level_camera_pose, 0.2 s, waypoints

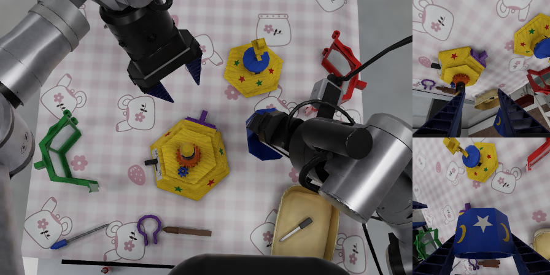R 107 801 179, -28 87 39, 81 44 -40, 74. L -42 809 265, 28 93 -24, 82 -11 56, 55. Camera 968, 0 98 21, 100 0 0
R527700295472587539581544460074 L489702316528593476582489556055

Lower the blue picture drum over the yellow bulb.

R523700294470592526568540438034 L492703321538591483561489578064
